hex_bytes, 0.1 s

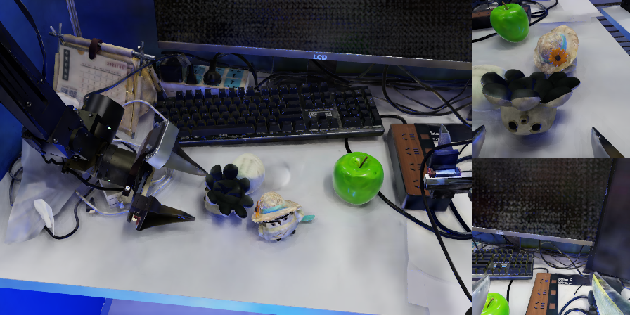R 297 350 447, 2 -9 100, 99 -11 -3, 88. L -67 525 515, 93 36 -11, -16 10 -98, 87. Camera 565, 0 66 75, 100 0 0

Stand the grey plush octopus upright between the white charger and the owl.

8008008008008008000007FB8138568BE7DB7FC219
